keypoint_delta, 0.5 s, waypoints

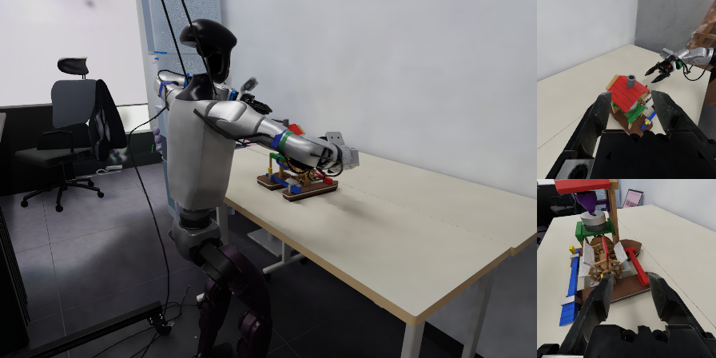R 177 319 1034, -22 38 90, 97 1 23, 44. L -3 171 1181, 92 34 -20, -21 -1 -98, 53. Camera 424, 0 33 94, 100 0 0

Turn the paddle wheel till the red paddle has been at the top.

done
